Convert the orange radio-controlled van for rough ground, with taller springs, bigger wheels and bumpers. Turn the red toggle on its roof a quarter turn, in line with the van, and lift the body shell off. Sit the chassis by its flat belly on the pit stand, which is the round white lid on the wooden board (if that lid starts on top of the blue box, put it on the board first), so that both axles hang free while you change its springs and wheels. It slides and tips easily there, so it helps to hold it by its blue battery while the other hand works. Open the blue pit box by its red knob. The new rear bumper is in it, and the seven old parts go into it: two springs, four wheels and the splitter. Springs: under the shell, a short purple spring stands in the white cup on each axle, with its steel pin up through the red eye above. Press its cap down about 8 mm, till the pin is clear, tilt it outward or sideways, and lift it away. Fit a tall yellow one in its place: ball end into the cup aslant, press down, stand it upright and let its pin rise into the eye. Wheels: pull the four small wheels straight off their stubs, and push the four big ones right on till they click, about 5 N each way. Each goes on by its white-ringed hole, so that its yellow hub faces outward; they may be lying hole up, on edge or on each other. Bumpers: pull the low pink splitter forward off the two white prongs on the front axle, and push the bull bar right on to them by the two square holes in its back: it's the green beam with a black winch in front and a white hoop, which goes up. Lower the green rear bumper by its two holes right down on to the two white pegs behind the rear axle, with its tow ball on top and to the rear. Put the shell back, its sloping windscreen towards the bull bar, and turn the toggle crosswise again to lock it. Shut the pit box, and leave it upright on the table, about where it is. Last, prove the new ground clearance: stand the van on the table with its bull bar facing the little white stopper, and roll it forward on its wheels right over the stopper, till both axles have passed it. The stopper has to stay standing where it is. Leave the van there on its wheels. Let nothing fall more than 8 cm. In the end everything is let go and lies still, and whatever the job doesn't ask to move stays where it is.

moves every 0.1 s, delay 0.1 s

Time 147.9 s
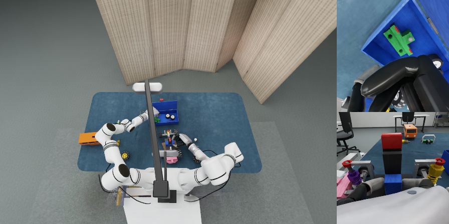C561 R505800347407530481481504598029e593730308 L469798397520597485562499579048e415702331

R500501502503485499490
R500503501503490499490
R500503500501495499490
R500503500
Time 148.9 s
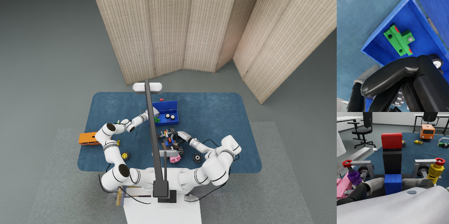C561 R505800349412531464462500593029e590725317 L469798397520597485562499579048e415702331

R501502499
R501502499
R501502499
R501502499
R501502499
R501502499 L501506511499502500500
R501502499 L502511521497503500500
R501502499 L500522515500504503500
R501502499 L499527504502504503500
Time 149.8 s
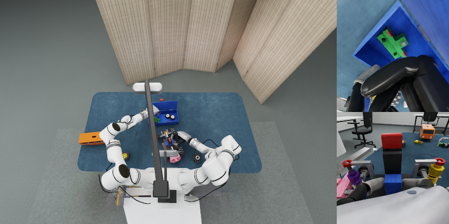C561 R505801349412531464462501593029e590725317 L469801402522596482562501578048e421706332

R501502499 L500527496
R501502499 L499521498
R501502499 L500515499
R501502499 L500513498
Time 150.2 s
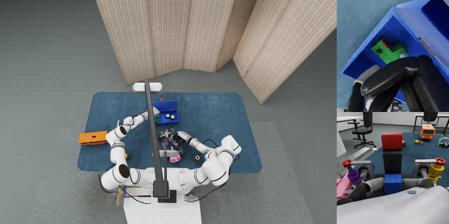C561 R505801349412531464462501593029e590725317 L469810403520596482564501577048e426715332

R501502499 L499511498
R501502499 L499510497
L499510498
L500510498
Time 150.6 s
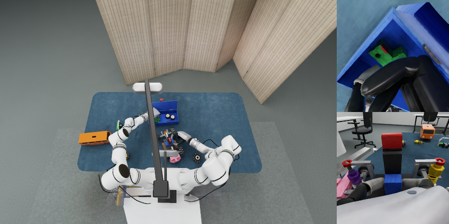C561 R505801349412531464462501593029e590725317 L469813403520596482564501577049e429719330

L500510497
L500509497
L499509495499500501460
L498508494499500502460
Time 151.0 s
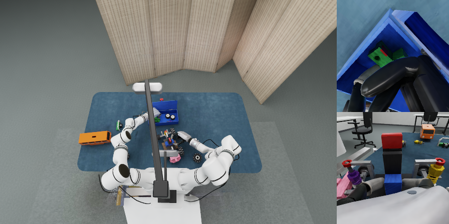C561 R505801349412531464462501593029e590725317 L469814404521596484564499577043e431723329

L499507494499500501467
L498507494498500501470
L498507494498500501470
L498507494499501501473
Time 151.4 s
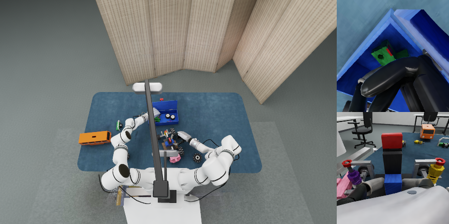C561 R505801349412531464462501593029e590725317 L469815404521596483563500577023e431723329

L500505495499501501492
L500505495499500501492
L500505495499500501492
L500505495
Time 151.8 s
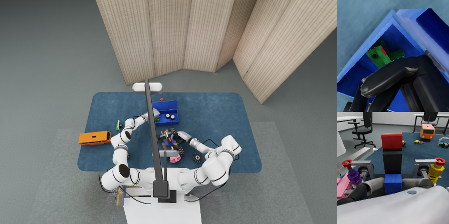C561 R505801349412531464462501593029e590725317 L469815403520597484563499577013e431723329

L500505496
L500505495
L500505495
L500505495
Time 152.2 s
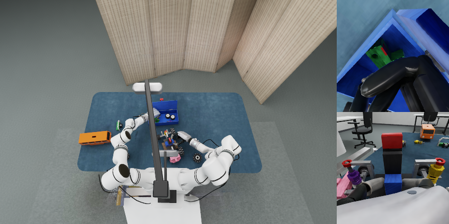C561 R505801349412532464462501593029e590725317 L469815403521597484563499577013e431723329

L500505495
L500505495
L500505495
L500505495
L500505495
L500505495
L500505495
L500505495
L500505495498501500540
L500505495498501500540
L500504496500501501531
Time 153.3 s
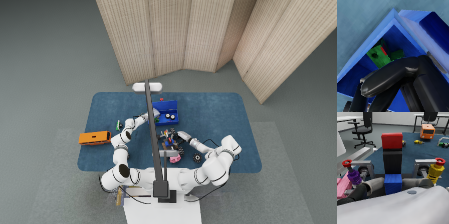C561 R505801349412532464462501593029e590725317 L469815403521596483563500578019e431724328

L500500500500500500512
L500500500500500500507
hold
L499502499
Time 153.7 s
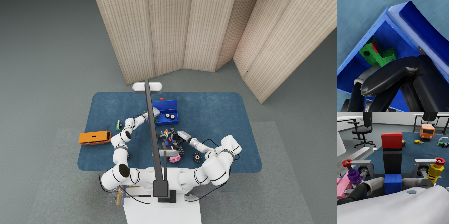C561 R505801349412532464462501593029e590725317 L470814404523596484563498578047e431723329

L499502499
L499502499
L499489499
L499476499
L501460499
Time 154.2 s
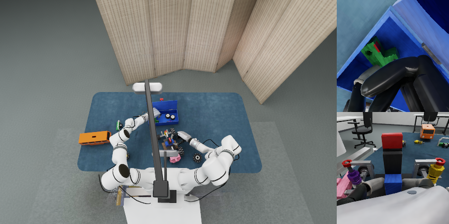C561 R505801349412532464462501593029e590725317 L470812403520597484564499577048e428719330

L501454497
L502470498
L501489501
hold
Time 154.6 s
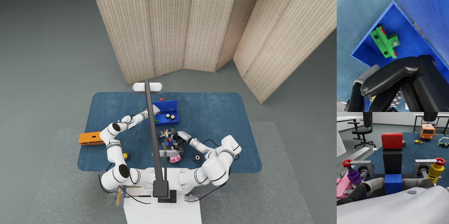C561 R505801349412532464462501593029e590725317 L470800401521596484564499577048e420705332

L499498503
L499498503
L499498503
L500498501
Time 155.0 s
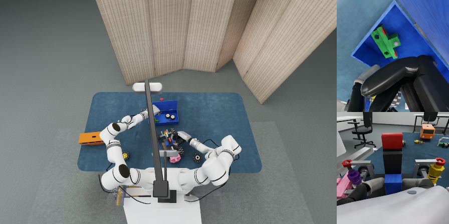C561 R505801349412532464462501593029e590725317 L470800401521596484563499577048e420705332

hold
hold
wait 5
L497501502502496507496
L496500506503493510500
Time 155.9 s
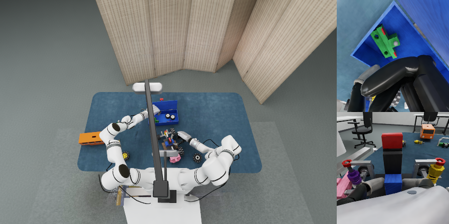C561 R505801349412532464462501593029e590725317 L469799402519597486563499578048e420705333

L501501498498492506500
L500503497498492508500
L496504501501491514500
L495502504503490516500
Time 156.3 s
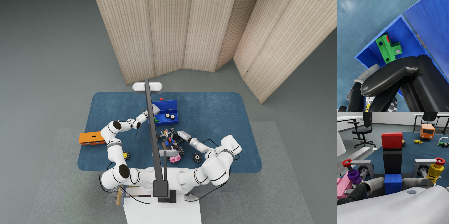C561 R505801349412532464462501593029e590725317 L468800403508599489556505583048e422702334

L495502504504491516500
L497514500502495510500
L500521499500499503500
L499522498
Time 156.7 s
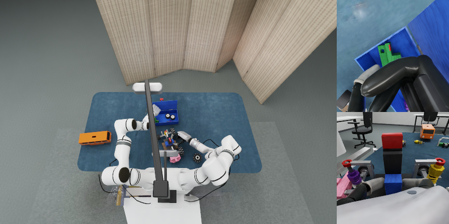C561 R505801349412532464462501593029e590725317 L466803405490599493544511589048e444697337

L500518499
L501515498
L501512498
L501509498
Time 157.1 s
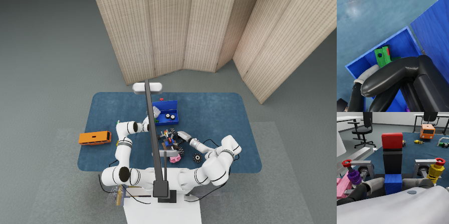C561 R505801349412532464462501593029e590725317 L466809405489599493544512589048e444704337

L502509498
L502509498
L501509498
L501509498
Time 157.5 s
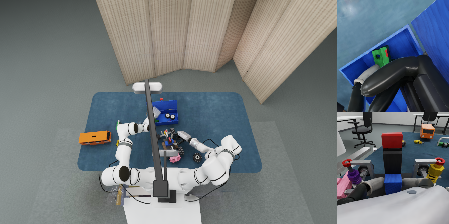C561 R505801349412532464462501593029e590725317 L466812405489599493544512589048e444707336

L501506498500500500460
L502504498500500500460
L501502499500500500475
L501502498499501500475
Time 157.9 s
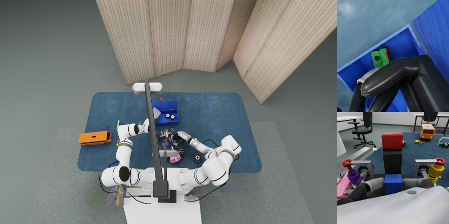C561 R505801349412532464462501593029e590725317 L466814405489599493544511589031e444709335

L501502498499501500475
L500502498
L500501498
L500501498
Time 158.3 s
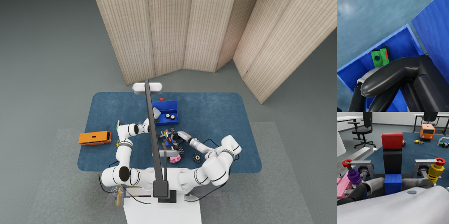C561 R505801349412532464462501593029e590725317 L466814405489599493544511589031e444709335

L500501498
L500501499
L501501499
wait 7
L504500499500501500490
L507498499500502500490
L513498499500505500490
